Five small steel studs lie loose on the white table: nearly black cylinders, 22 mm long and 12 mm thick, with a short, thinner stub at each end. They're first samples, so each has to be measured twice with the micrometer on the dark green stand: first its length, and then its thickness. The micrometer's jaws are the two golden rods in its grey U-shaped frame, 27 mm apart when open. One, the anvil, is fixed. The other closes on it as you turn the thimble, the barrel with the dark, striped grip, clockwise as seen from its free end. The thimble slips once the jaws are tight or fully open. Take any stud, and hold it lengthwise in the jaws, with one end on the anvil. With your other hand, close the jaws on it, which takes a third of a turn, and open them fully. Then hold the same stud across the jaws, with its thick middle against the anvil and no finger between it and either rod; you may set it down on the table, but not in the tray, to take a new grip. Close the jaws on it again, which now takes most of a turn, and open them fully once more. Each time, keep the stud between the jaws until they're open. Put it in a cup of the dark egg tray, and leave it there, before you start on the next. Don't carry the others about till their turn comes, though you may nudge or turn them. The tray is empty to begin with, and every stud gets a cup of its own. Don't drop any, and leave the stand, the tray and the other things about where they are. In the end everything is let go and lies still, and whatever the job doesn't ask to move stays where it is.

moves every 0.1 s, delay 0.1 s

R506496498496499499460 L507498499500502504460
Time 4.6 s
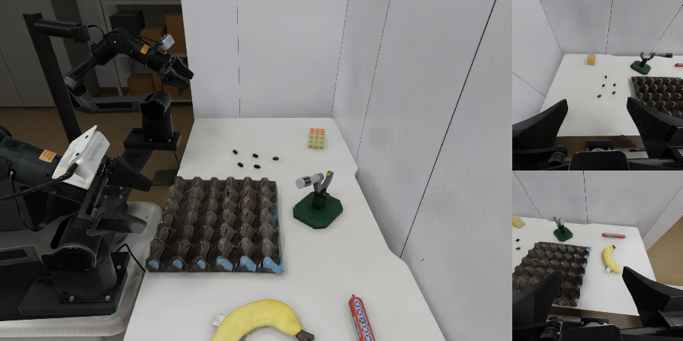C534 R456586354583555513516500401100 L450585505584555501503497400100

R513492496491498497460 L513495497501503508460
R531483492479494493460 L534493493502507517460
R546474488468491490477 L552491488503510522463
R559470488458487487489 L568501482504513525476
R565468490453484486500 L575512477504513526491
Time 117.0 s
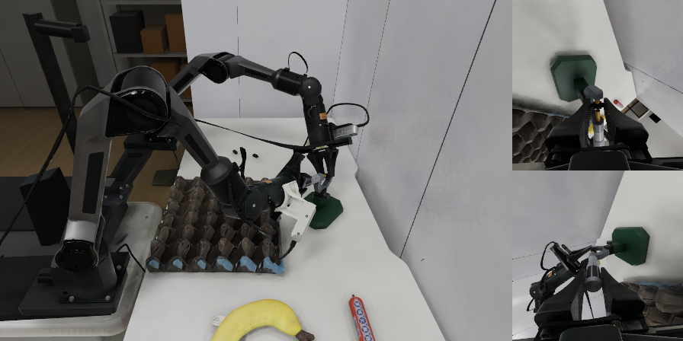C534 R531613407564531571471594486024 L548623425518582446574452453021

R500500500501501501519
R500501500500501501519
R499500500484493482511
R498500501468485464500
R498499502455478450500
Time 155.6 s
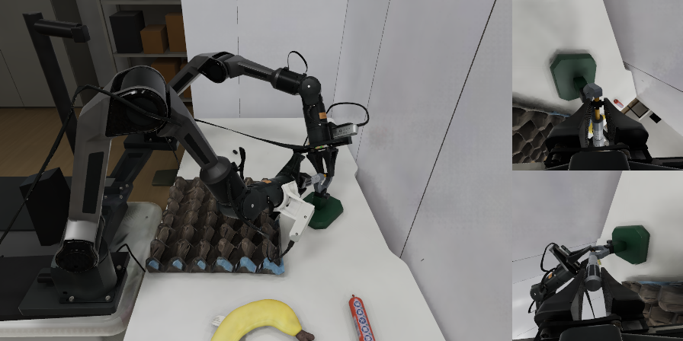C534 R530613407564530570469594488027 L547623424518582446574452452021

R500500500483492481511
R499499501467484463500
R499499501455479450500
R499499502450477445500
R498499502449476444500
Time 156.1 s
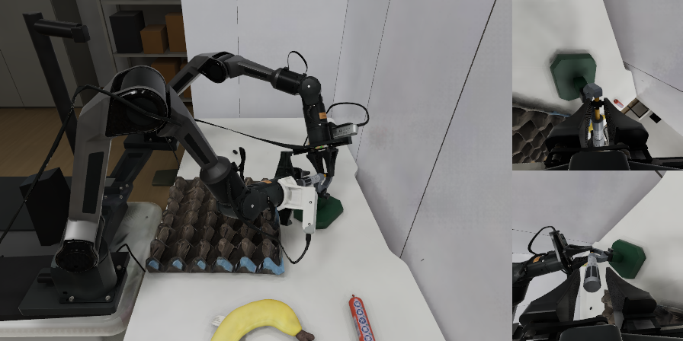C534 R531613407565531570508588454042 L547623424518582446574452452021

R498499502449476444500
R498500502450476444500
R498500502449476444500
R499499502449476444500
R499499502450476444500
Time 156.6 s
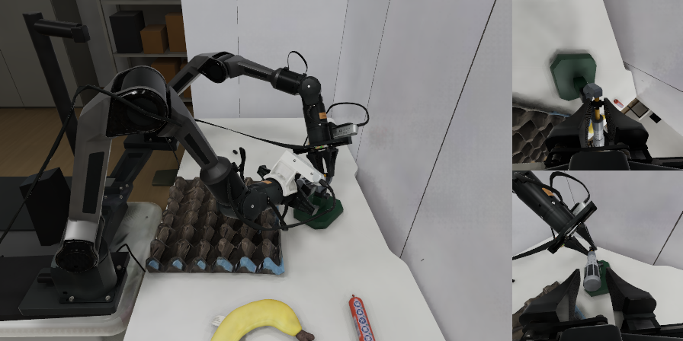C534 R531613407565531569571508430042 L547623424518582446574452452021

R499499502450476444500
R499499502450476444500
R499498502466483462500
R500498501482490479500
R500498501495496493500
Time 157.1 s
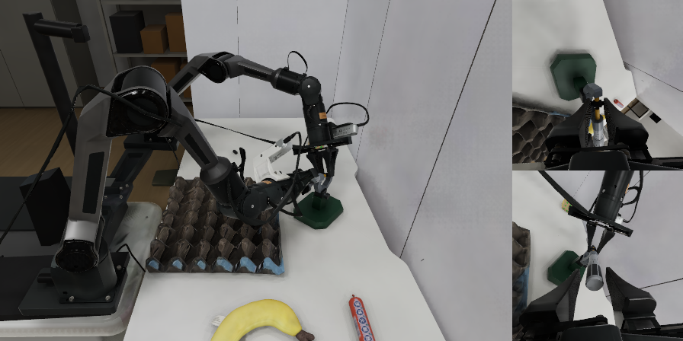C534 R530613407565531569563427474042 L547623424518582446574452452021

R500497501499498497500
R500497501
R500498502
R500498501
R501497501
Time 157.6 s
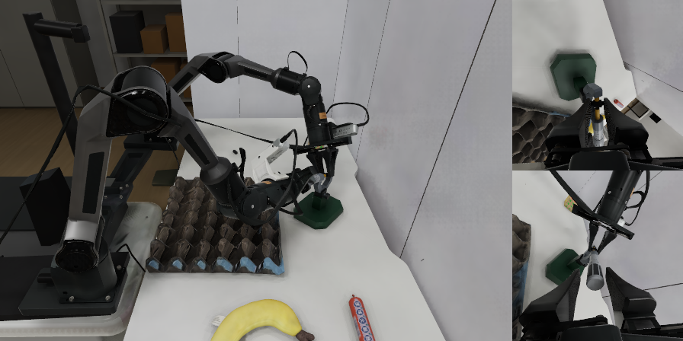C534 R530614407564532570561424478042 L547623424518582446574452452021

R501497501
R501497501
hold
hold
hold
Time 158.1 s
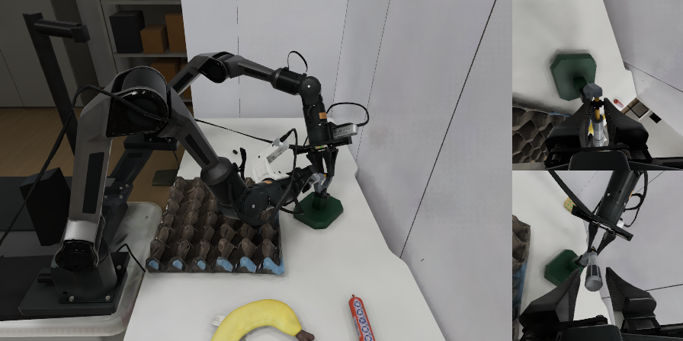C534 R530613407564531570560423478042 L547623424518582446574452452021

hold
R500500500500500501476
R500500500500500501476
R500500500517507519488
R500501500533515536494
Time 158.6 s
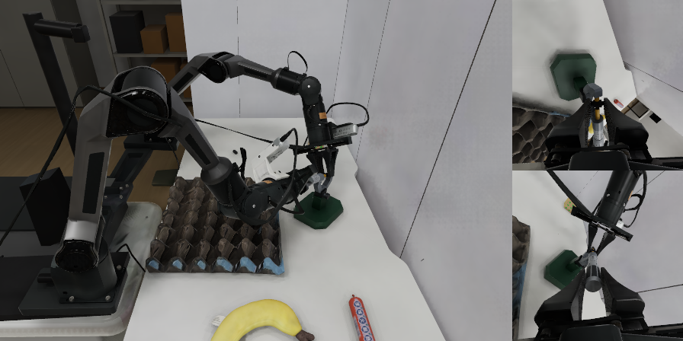C534 R530613407564530571562425476024 L547623424518582446574452452021

R500501500545520550494
R499501500549522554494
R499501500550523556504
R499501500550523556500
R499501500551523557500
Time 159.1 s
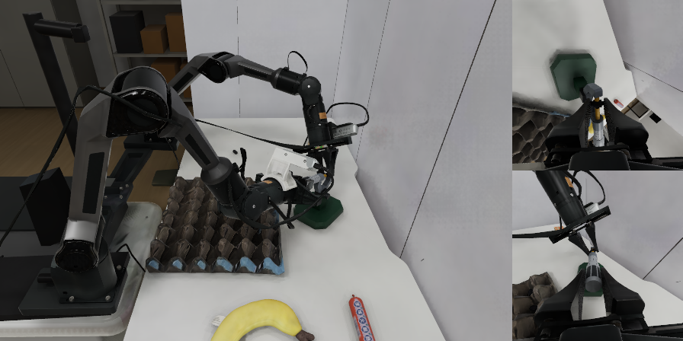C534 R531613407564530571574502432024 L547623424518582446574452452021

R499501500550523557500
R499501499550523556500
R499501499550523556500
R499501499550523556500
R499501499550523556500
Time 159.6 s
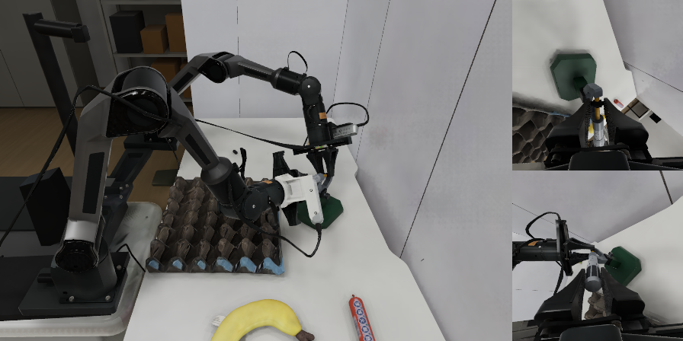C534 R531613407564530571513586451024 L547623424518582446574452452021

R499501499534516539500
R499501500518509521500
R499501500505503507500
hold
hold
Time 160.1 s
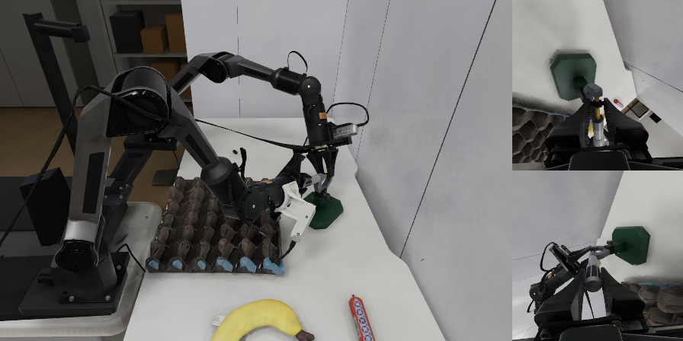C534 R531613407564530571470595487024 L547623424518582446574452452021

hold
R499501499483494482500
R500501499467486464500
R499501500453480449500
R499501499449478444500
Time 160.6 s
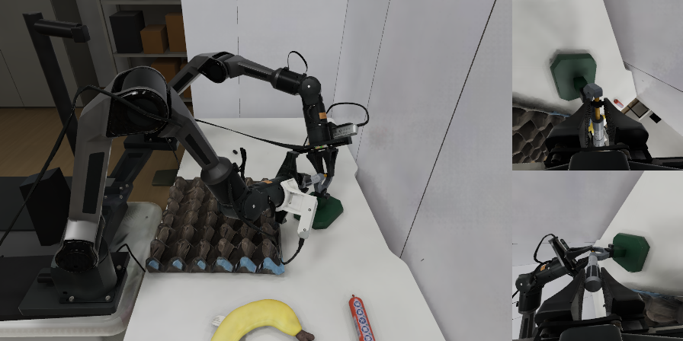C534 R531613407564530571493594467024 L547623424518582446574452452021

R499501499448478443500
R499501499448478443500
R500501499448478442500
R499501499448478442500
R499501499448478443500
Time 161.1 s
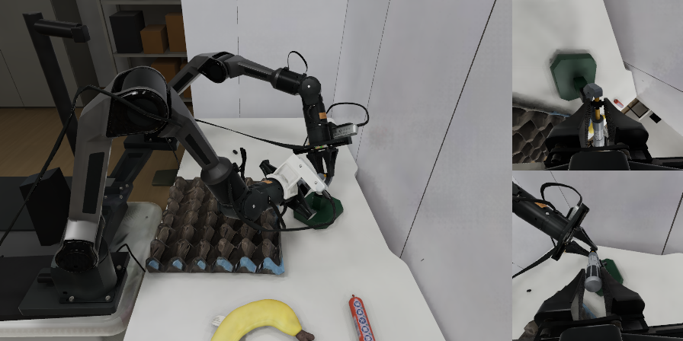C534 R531613407564530571565527429024 L547623424518582446574452452021

R500501499448477443500
R500501499448478443500
R500501499448477443500
R500501500448477443500
R500501500448477443500
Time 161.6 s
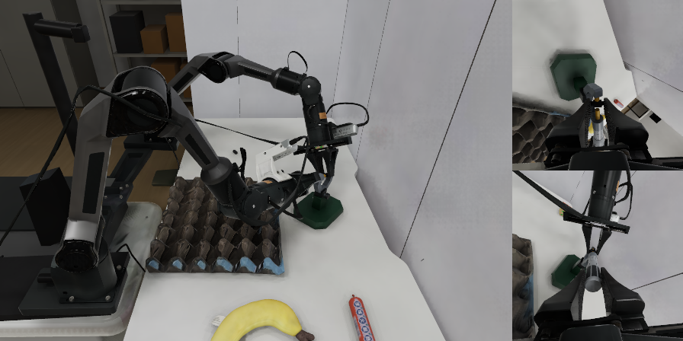C534 R530613407564530571565430471024 L547623424518582446574452452021

R500501500448477442500
R500501500447477442500
R500501500447477443500
R500501500448477443500
R500501499465485462500
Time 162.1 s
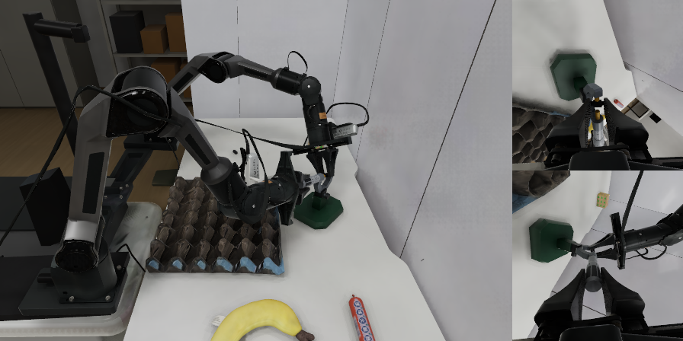C534 R530613408564530570491412546024 L547623424518582446574452452021

R500500499481492480500
R500500499493497493500
R500500499497499498500
hold
hold
